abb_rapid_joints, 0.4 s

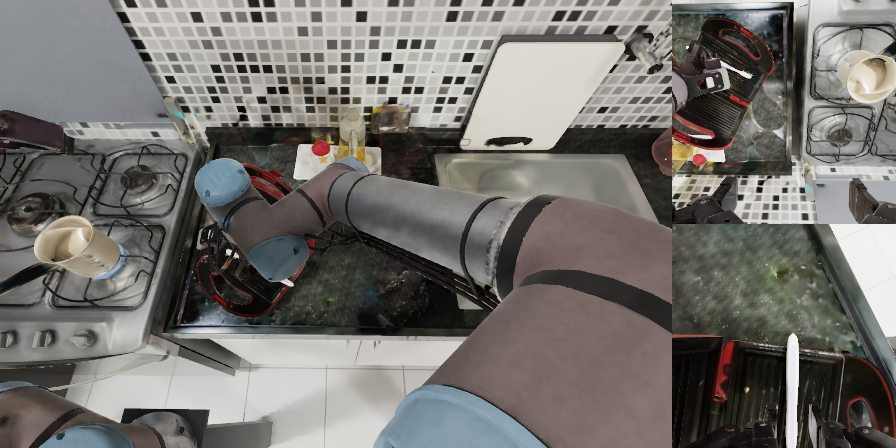R joints 131 -63 100 -127 -90 -21, 365 167 237, -1 0 -100, -89 46 1, 28. L joints 71 -127 112 -103 -82 -14, 370 386 614, 48 -2 -88, 3 100 0, 88. Camera 74 -4 948, 48 1 -87, 1 -100 -1
T_ROB_R: MoveAbsJ [131.4,-62.7,100.2,-126.6,-89.8,-21.0], vmax, fine, tool0;
T_ROB_R: g_MoveTo 28.4;
T_ROB_L: MoveAbsJ [71.4,-127.0,112.5,-102.5,-81.9,-14.3], vmax, fine, tool0;
T_ROB_L: g_MoveTo 87.6;

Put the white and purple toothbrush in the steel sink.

T_ROB_R: MoveAbsJ [131.6,-61.8,99.7,-127.1,-89.8,-20.7], vmax, fine, tool0;
T_ROB_R: g_MoveTo 28.6;
